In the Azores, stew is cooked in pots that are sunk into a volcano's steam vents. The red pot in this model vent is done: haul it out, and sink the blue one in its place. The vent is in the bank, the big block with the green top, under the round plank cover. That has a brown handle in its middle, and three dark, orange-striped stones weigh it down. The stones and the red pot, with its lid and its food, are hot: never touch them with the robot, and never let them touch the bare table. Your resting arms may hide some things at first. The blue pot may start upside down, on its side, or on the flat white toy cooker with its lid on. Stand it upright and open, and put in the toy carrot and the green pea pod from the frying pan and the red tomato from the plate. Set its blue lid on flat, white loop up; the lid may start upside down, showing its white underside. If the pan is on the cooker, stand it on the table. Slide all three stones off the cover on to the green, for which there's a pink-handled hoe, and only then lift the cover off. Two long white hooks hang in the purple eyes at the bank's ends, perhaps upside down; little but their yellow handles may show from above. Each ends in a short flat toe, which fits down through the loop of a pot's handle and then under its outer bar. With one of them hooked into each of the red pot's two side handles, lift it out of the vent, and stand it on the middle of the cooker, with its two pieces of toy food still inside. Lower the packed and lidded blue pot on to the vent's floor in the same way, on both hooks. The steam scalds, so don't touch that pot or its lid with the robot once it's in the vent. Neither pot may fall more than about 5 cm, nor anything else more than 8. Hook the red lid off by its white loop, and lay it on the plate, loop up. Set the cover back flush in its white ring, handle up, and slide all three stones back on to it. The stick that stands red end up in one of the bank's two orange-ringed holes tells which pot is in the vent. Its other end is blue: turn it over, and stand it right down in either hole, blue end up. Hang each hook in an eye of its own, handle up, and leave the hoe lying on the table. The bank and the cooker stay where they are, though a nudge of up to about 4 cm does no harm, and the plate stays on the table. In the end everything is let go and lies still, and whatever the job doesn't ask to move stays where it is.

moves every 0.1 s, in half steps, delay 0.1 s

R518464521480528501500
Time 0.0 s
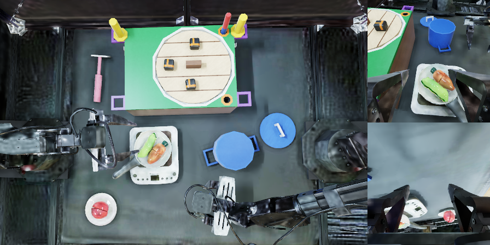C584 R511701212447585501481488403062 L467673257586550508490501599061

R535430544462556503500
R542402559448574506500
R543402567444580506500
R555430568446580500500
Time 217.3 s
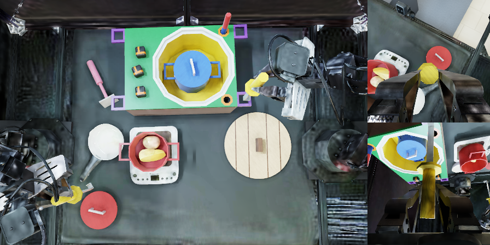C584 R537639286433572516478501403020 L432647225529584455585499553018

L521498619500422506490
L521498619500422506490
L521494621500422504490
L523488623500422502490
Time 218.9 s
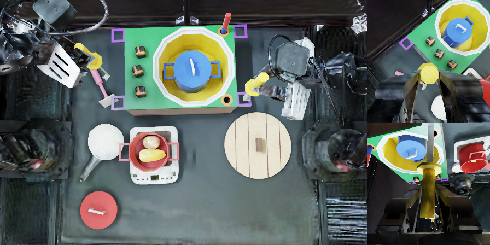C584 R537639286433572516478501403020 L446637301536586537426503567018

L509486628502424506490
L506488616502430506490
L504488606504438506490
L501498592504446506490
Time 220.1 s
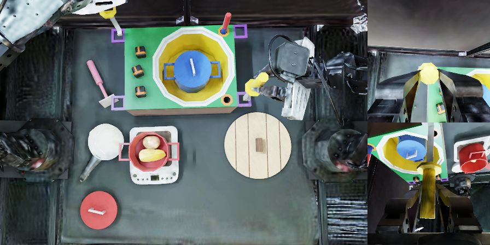C584 R537639286433572516478501403020 L452641336499586551400502495018

L487506509
L487506509
L487506509
L487506509
L487506509
L491504509
L494502506
L496500504
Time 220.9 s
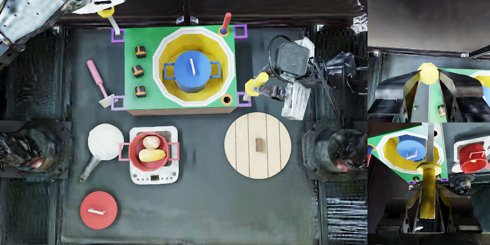C584 R537639286433572516478501403020 L451641336498586551400501494018

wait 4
R500504502504502502490 L496504500498502502490
R498506502506502502490 L494510500494504500490
R500512500506502502490 L496514500494504500490
R500516496 L498516498
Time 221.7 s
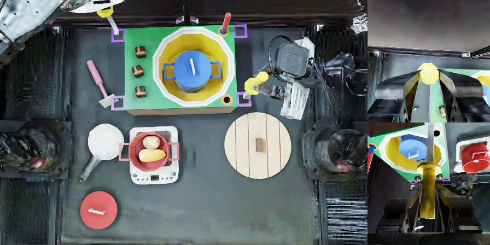C584 R537640287433571518477503403020 L450642337498586550400501494018

R502514496 L502514498
R502514498 L502514498
R502514498 L504514496
R500512496 L502512498
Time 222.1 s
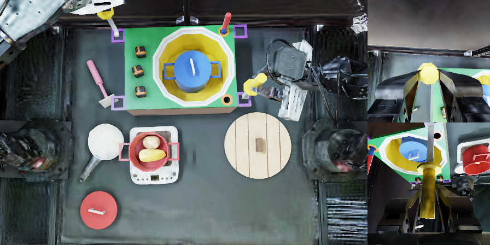C584 R537642287432571519476504403020 L450645337498587549400500495018

R502514496 L502512498
R502516496 L502512498
R500514496 L500510498
R500514498 L502510496
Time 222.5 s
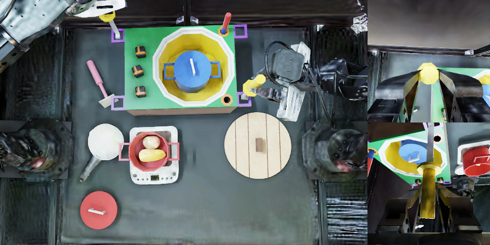C584 R537645287433571519476504403020 L450648337498587549400500496018

R500514498 L500512498
R502514498 L500508498
R502516496 L500508498
R500516496 L500508498
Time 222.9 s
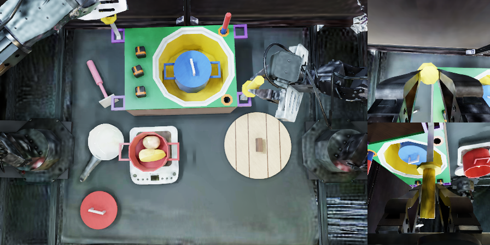C584 R537647287432571519476504403020 L450650337497587549400500496018

R500514496 L500506498
R500516498 L500506496
R500518496 L502506494
R500516496 L500502494
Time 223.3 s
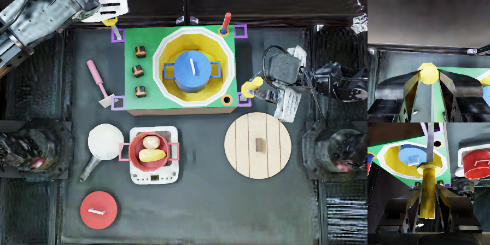C584 R537649287432571520476504403020 L450653337497587549400499495018

R502516498 L502496494
R504518496 L502492496
R504514498 L502490496
R502508498 L502488496
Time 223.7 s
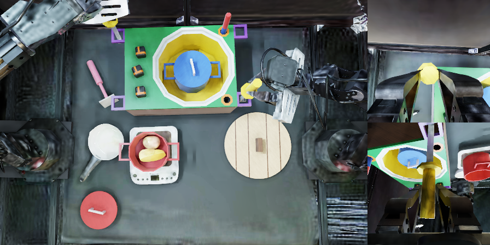C584 R537652287432571519476504403020 L450655337497587548400499495018

R502504498 L502488494
L502488494
L502488494
L502488494
L502488494
L502492496
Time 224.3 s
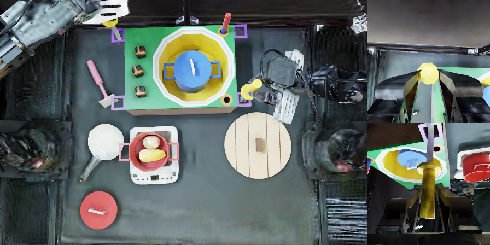C584 R537652287432571519477504403020 L450654337497587549400500495018

L502496498
L502496498
L502498498
L502498498
L502498498
L502498498
L502498498
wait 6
R502524500 L502526498
R502550502 L502552498
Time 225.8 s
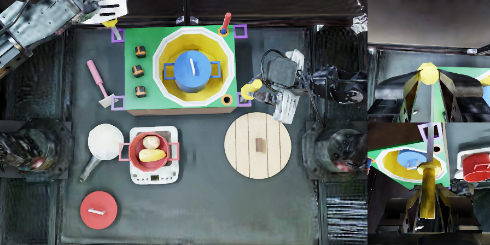C584 R537653286432571519477504403020 L450654336498587549400500495018

R504566500 L504566498
R502572500 L504570500
R502574502 L504574500
R502574502 L504580500
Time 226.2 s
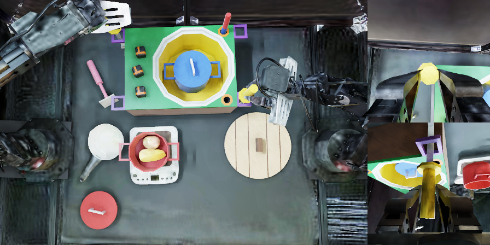C584 R538663286432571519477504403020 L450664336499587549400501495018

R504550500 L502560500
R502524500 L502532500
R500506502 L500516500
R500504502 L502512502
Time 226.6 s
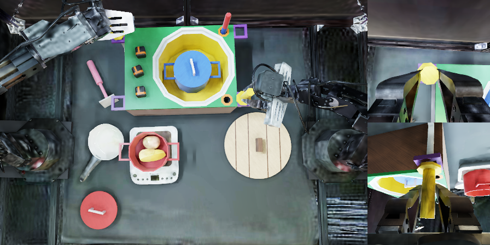C584 R538671286432571519477504403020 L450671335499587550400501496018

R500504502500500498525 L500512502498500502526
R502502502500500498525 L500512502498500502526
R500502500500500498521 L500512502498500502522
L500512502498500502506
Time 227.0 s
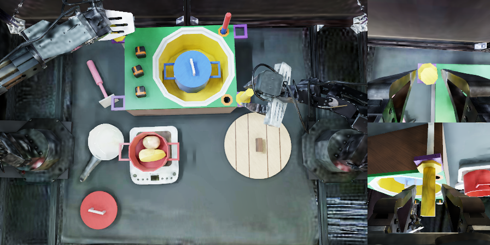C584 R538671286432571519477504403041 L450671335499587550400501496040

L500512502
L500512502
L500512502
R522478494 L499484486
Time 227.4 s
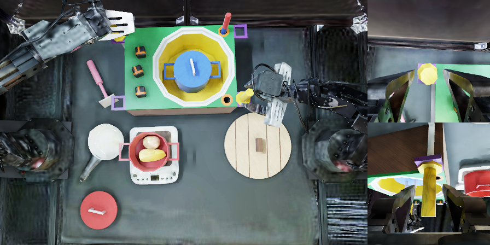C584 R538671286432571519477504403043 L450671335499587550400502496043

R543454489 L500456470
R559436488 L501430458
R564430491 L505410456
R538474473507476489491 L504436472
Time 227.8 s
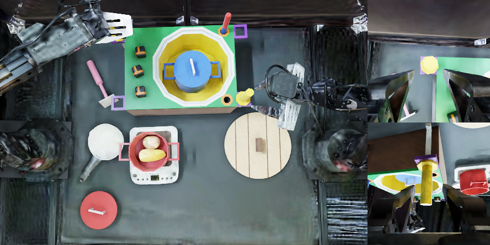C584 R545664283433572518478504403043 L450665330497587548400499495043

R515518455514448475491 L503464488
R502548444518430467493 L502486500
R500554440517424465500 L504490502
R504550446518424469500 L504490502
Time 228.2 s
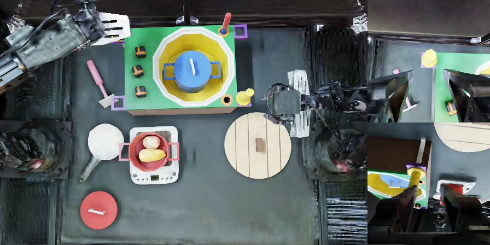C584 R549668276441580505509513401036 L450660327497587549400500495043

R508548449516424471500 L504490502
R513544455514422471500 L504490502
R515542457512420473500 L504490502
R517540461510420475500 L502492504
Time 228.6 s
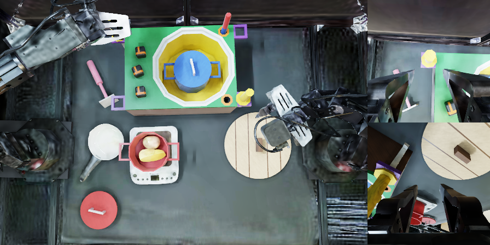C584 R551677267458590490557517419035 L450660327497587549400500495043

R519536464508420475500 L500494502
R520532468504418478500
R522528472502418478500
R522526476499418480500
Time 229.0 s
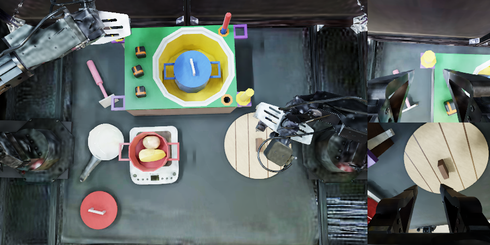C584 R554684261480596479590510458035 L450659328498587549400500495043

R522522478497418480500
R515538483497448486500
R509554483498476494500
R505566486500494498500
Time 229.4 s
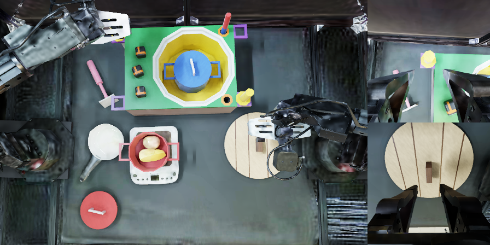C584 R557689257499597475600500497035 L450659328498587549400500495043

R507572485
R509548487
R509524491
R510508493
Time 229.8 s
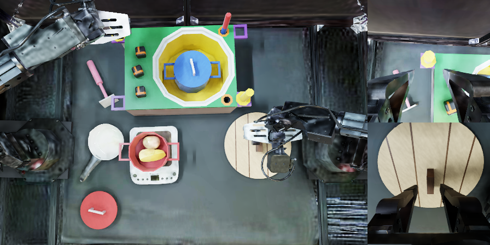C584 R557699256499597475600501498035 L450659328498587549400500495043

R510506495
R510504495
R510504495
R510504495
R510504495
R508502495
R508502495
R508502495
R508502495
R508502495
R506502498
hold
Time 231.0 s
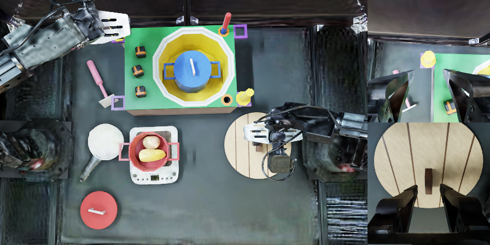C584 R557700255500597475600500499035 L450659328498587549400500495043

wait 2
R502522494498494500500
R501544488498486500500
R497558484500482500500
R497562482500480500500
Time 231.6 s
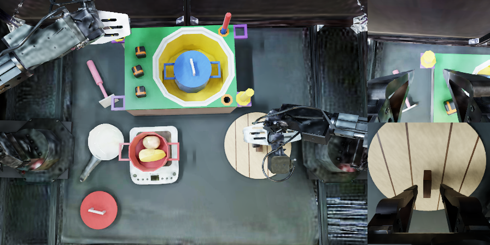C584 R558703254501596474600500503035 L450659328498587549400500495043

R499542488500488500500
R500518496
hold
hold
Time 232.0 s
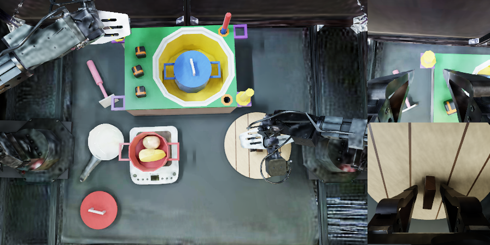C584 R557710252503596474599500511035 L450659328498587549400500495043

R500500500500500500465
R500500500500500500465
R500500500500500500479
R500500500500500500486
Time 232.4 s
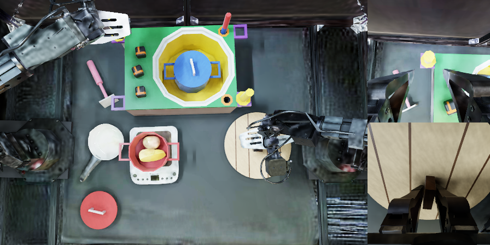C584 R557711252503596474599500511015 L450659328498587549400500495043

R500500500500500500486
R500500500500500500486
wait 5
R500478500
R500454500
R496426502
R490410503
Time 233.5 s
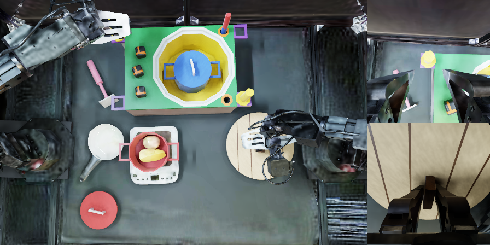C584 R559707252505596473599498512015 L450659328498587549400500495043

R460396495502510504490
R427384487502520504490
R406378477502524504490
R404376475502524504490
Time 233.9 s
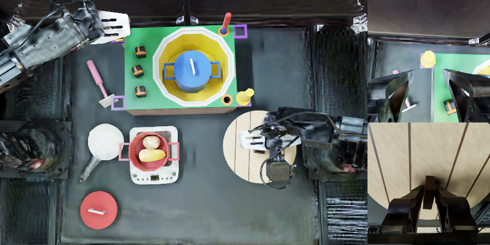C584 R554692251504596473600498505015 L450659328498587549400500495043

R398380475500526502490
R396382475500528502490
R388388478500534502490
R384390478500536504490
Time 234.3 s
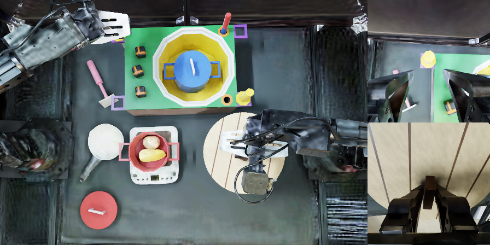C584 R535671246499596474599497486015 L450659328498587549400500495043

R376398483500540504490
R373402487502544506490
R366420504502554506490
R365436518500562506490
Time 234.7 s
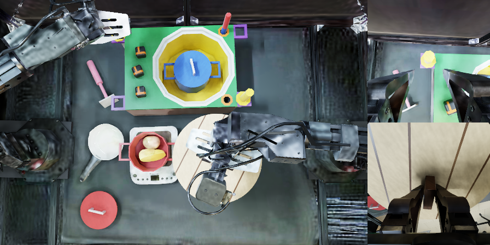C584 R514656243493597475591496460015 L450659328498587549400500495043

R383458553500568506490
R404472581500572506490
R441484621501572508490
R469492647501572508490
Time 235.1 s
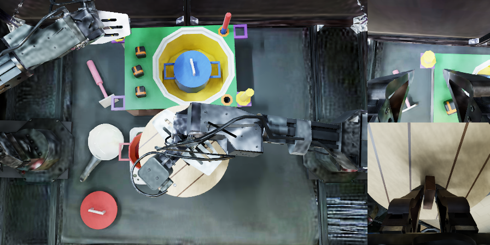C584 R496652249486597479572495431015 L450659328498587549400500495043

R495498657503566508490
R511504658503560508490
R525506651503554508490
R533500650503552508490
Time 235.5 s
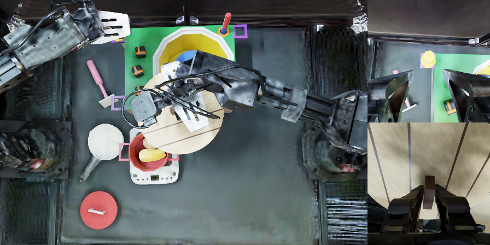C584 R494657277479597487536495407015 L450659328498587549400500495043

R539490648503548508490
R542486643503546508490
R534510608502534506490
R524534576502524506490
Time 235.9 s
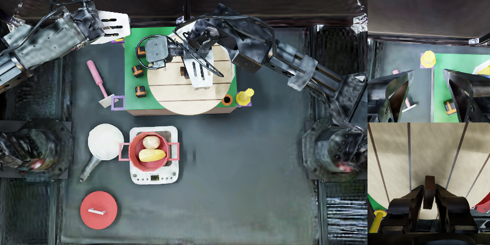C584 R501660301476597493510495401015 L450659328498587549400500495043

R509546537502514506490
R501546516504506506490
R497532508504502506490
R496520506504502506490
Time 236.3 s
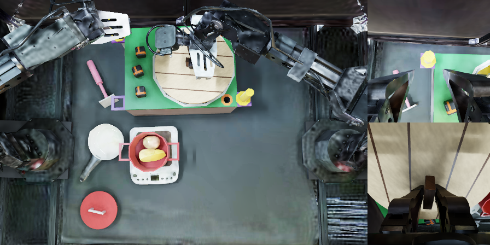C584 R503671308475597495502495400015 L450659328498587549400500495043

R496502506502502506490
R496488506502502506490
R496482506502502506490
R496480504504500506490
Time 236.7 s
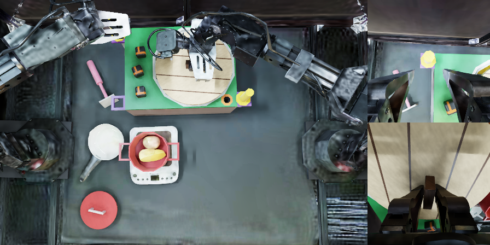C584 R503674308475597494502495400015 L450659328498587549400500495043

R496480504504500506490
R496478504504500506490
R496478506504502506490
R496478506502502506490
R496478506502502506490
R496478506502502506490
R496478504504502506490
R496478504504502506490
R496478506504502506490
R496476506503500508490
R496476504503500508490
R494476504505502508490
R496476506504502506490
R496474506504502506490
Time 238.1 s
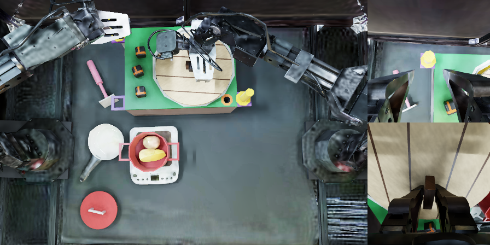C584 R503675308475597494502495400015 L450659328498587549400500496043

R498474506504502506490
R494474506504502506490
R496474506504502506490
R496474506505502508490
R494474506503502508490
R494472506503502508490
R496474506504502506490
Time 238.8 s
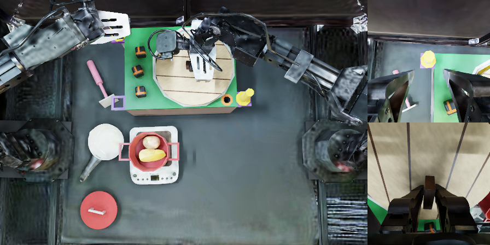C584 R503675308476597494502495400015 L450659328498587549400500496043

R494474504504502506490
R494474506505502508490
R494472506505502508490
R494472506505502508490
R496472506505502508490
R496472506505502508490
R495474510501502510490
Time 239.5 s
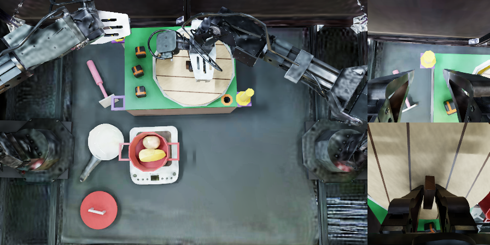C584 R503675308476597494502495400015 L450659328498587549400500496043

R495474514499502514490
R495474514499502514490
R499474516501504510490
R499488512503504508490
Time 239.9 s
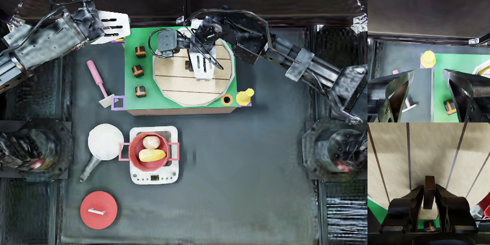C584 R503675308473596492503493400014 L450659328498587549400500496043

R499502510505502508490
R497508508505502508490
R497508508502502506490
R497500508502502506490
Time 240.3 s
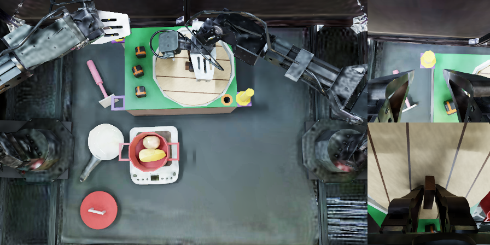C584 R503678308472596492503493400014 L450659328498587549400500496043

R497500508
R497498516504502504490
R499498520
R500500526
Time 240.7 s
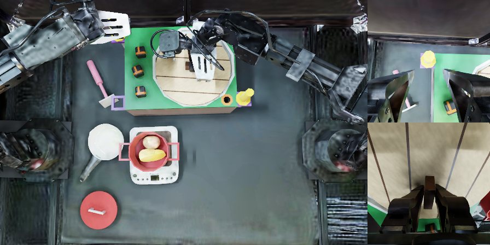C584 R503678308471595492502492400014 L450659328498587549400500496043

R500500530
R500498534
R501496540504502504490
R501494542506502506490
R501496542506504506490
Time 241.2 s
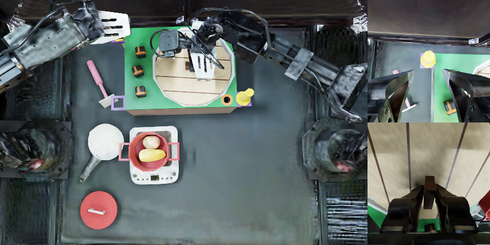C584 R503678308471595490503491400014 L450659328498587549400500496043

R503496542508504505490
R501492542510504505490
R501492542512504505490
R501494540512504505490
R501496538514504503490
R503498538516504503490
R500502532514504505490
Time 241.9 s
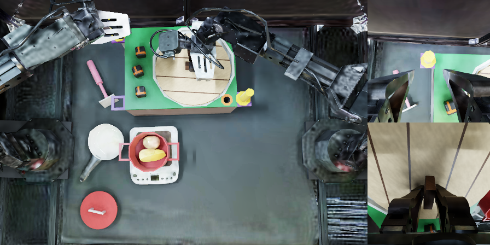C584 R503678308472595491504492400014 L450659328498587549400500496043

R502506524510504503490
R502506522508504503490
R501506518508504503490
R499506520508504501490
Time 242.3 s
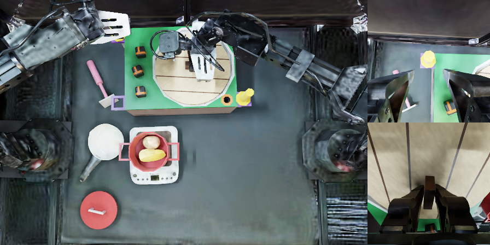C584 R502679308470595494504495400014 L450659328498587549400500496043

R501506520506504502490
R501504520506504502490
R501504518
R499504520506502502490
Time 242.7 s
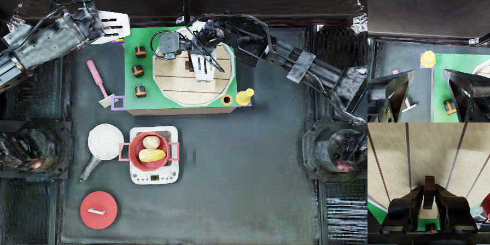C584 R502679308470595495503496400014 L450658328498587549400500496043

R499504520
R499504520
R501504520
R499502520504502502490
R501504520
R501504520
R501498512
R498490504
R500488504
R500482506
R501482508
R501484512
R499486518504502504490
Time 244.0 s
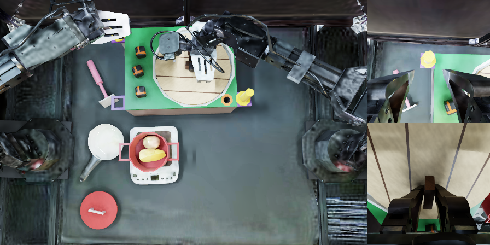C584 R503679308471596495503496400014 L450658328498587549400500496043

R499490520504502504490
R500492524
R502496528
R502500530504504504490
R502504530504504504490
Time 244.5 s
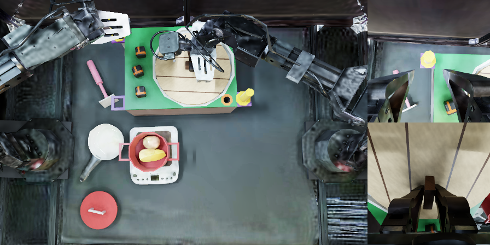C584 R503679308471596495503496400014 L450658328498587549400500496043

R502506528504504504490
R502508524506504504490
R501510520506504502490
R501508518506504502490
R499508518504502502490
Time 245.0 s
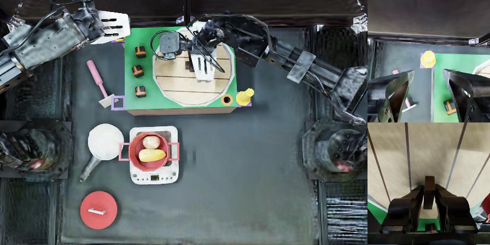C584 R503679308470595495503496400014 L450658328498587549400500496043

R501508520
R501508520
R501508520504504502490
R501508520
R501508518
R501508520
R501508518
R499506520
R499506520
R501494518
R501482518
R501470518
R501462514
